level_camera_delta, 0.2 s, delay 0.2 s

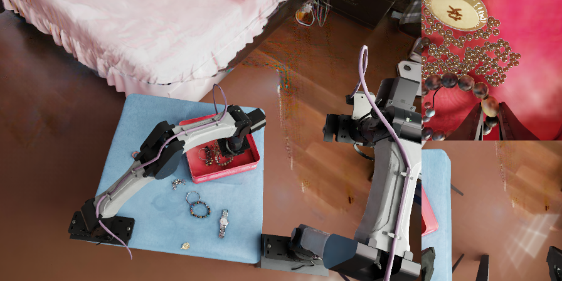R 371 597 342, 7 88 47, 99 -1 -13, 90. L 100 880 403, 2 100 1, 96 -3 29, 12. Camera 908, 2 89 46, 100 -2 0

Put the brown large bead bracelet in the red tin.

R500500500 L501501497500499501496
